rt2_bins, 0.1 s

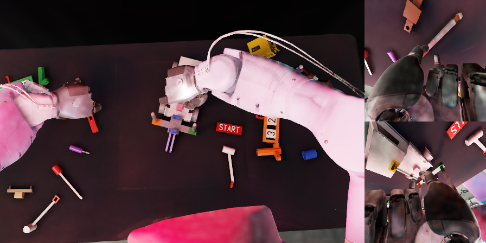R 472 5 94, 5 4 -100, -40 -91 -6, 26, tips -51 -71 199, -47 -105 198, -28 -75 101, -8 -76 93, 11 -84 84. L 507 280 47, 34 10 -94, 26 -97 -1, 28, tips -48 77 195, -46 113 194, -28 79 97, -7 80 91, 12 87 82. Camera 240 24 946, 20 -2 -98, -11 -99 0

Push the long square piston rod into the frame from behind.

0 128 128 128 128 128 128 179 128 128 128 128 128 128 128 128 128 128 128 128 128 128 128 129 128 127 128 128 128 176 128 128 128 128 128 128 128 128 128 128 128 128 128 128 128
